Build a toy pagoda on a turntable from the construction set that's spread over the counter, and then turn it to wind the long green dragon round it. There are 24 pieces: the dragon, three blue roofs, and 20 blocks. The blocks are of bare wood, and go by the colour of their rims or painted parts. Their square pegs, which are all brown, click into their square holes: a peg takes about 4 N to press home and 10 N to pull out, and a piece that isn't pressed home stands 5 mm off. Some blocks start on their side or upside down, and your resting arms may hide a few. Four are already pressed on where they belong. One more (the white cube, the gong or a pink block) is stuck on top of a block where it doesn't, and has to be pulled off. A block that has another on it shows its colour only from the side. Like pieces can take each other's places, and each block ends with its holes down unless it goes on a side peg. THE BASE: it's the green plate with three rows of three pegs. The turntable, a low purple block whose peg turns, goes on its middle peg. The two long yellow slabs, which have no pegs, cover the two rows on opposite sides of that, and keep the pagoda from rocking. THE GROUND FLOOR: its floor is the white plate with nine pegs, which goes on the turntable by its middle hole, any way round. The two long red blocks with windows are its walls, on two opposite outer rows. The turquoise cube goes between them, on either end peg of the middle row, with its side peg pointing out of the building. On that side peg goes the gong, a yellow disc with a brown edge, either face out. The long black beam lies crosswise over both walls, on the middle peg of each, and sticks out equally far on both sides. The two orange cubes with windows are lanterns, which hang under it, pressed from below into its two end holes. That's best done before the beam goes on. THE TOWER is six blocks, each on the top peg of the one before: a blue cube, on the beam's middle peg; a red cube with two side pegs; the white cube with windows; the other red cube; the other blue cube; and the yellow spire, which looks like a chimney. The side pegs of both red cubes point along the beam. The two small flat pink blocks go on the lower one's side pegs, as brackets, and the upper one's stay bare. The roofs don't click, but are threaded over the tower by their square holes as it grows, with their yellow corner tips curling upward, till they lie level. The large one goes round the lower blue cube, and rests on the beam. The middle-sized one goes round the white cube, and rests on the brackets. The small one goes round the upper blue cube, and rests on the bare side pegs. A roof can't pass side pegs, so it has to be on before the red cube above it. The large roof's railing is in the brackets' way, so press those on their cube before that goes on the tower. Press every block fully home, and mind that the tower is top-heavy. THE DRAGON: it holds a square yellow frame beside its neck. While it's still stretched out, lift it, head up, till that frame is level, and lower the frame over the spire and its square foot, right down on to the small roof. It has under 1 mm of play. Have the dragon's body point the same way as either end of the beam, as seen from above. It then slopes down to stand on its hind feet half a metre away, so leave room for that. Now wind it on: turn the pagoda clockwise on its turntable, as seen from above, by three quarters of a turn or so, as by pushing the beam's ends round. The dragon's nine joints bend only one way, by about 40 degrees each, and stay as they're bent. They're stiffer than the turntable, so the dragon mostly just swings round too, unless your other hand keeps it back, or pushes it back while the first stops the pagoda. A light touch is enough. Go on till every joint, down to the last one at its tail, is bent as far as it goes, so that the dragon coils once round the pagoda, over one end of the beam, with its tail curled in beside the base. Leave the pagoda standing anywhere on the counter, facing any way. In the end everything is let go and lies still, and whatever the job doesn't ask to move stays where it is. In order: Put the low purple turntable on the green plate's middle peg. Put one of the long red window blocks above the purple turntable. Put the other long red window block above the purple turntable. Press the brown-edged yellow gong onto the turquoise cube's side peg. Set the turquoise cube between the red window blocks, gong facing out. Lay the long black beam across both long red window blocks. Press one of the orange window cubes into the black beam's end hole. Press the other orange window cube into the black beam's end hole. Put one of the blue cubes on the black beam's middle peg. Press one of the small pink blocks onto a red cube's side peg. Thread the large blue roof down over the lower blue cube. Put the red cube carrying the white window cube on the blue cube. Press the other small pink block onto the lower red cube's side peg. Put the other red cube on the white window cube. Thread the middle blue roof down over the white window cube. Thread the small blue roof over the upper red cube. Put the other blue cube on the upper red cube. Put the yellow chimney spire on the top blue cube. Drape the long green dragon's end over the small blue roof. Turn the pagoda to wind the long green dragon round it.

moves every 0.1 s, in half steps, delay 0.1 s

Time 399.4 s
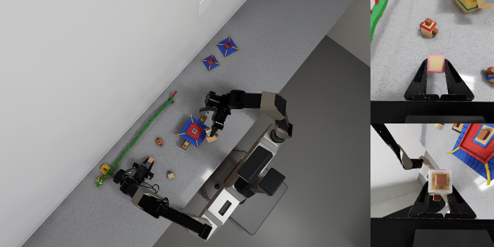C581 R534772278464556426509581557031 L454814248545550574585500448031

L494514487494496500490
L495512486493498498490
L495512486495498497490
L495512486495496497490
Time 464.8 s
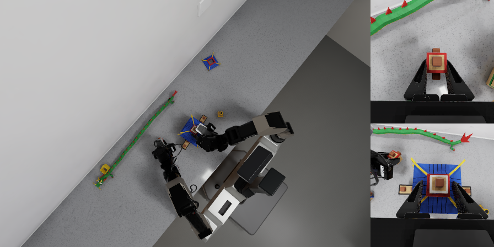C581 R514780286436563543556501583055 L470809272474568568594501535031

R510480494 L572400484501538501490
R519460488 L585386484501544501490
R528442486 L591378497503548503490
R534434484 L593376508504550502490
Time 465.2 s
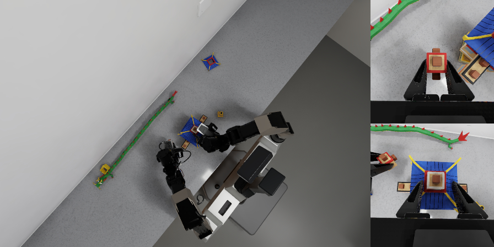C581 R517777286438565544557499582055 L484795269492571570599500510031

R540464499501502504510 L585394523506548500490
R539492514501504504510 L576412534506544500490
R538514528501506501506 L572434548504544499490
R533518535 L572446559503548497490
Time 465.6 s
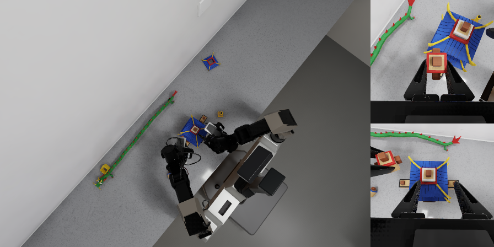C581 R524772286436563545558501582065 L502773274519569570597501474031

R529518541501506501500 L564462566504546496490
R526514547501508501500 L558474569504542496490
R524520551501506501500 L544502555502530496490
R525522558501506501500 L531524544500522497490
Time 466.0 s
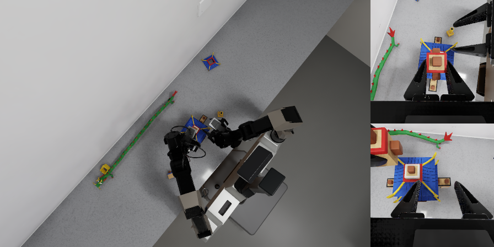C581 R529775294437562548561500580065 L513763285539564566585502448031

R530526570501510501500 L517544522496512498490
R528526574503510503500 L509546513
R525528577503510503500 L504528502
R523526574501510501500 L503510497
